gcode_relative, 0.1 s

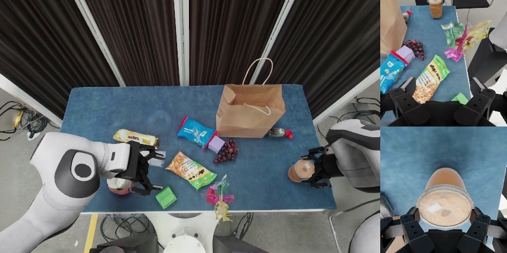R 361 -443 96, 7 36 -93, -99 14 -2, 71. L 305 73 223, 1 -71 -71, -100 -2 1, 85. Camera 179 -33 869, 41 3 -91, 4 -100 -1

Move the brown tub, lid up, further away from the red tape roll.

T1 G91 G1 X-0.1 Y0.4 Z0.2 A0.0 B0.0 C0.0 S31.2
T2 G91 G1 X-3.1 Y-11.7 Z2.9 A2.1 B0.1 C-0.4 S85.0
